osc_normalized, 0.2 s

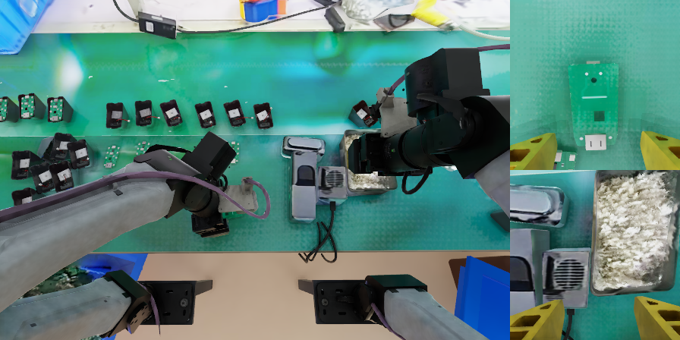R 252 -225 154, 33 0 -95, 0 -100 0, 49. L 183 80 21, 1 -17 -99, -98 -18 2, 57. Camera 57 -3 561, 40 0 -92, 0 -100 0

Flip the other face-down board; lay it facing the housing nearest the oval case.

[0.000, 0.000, 0.000, 0.000, 0.000, 0.000, -0.05, -0.002, 0.001, -0.031, -0.002, -0.004, 0.000, -0.20]
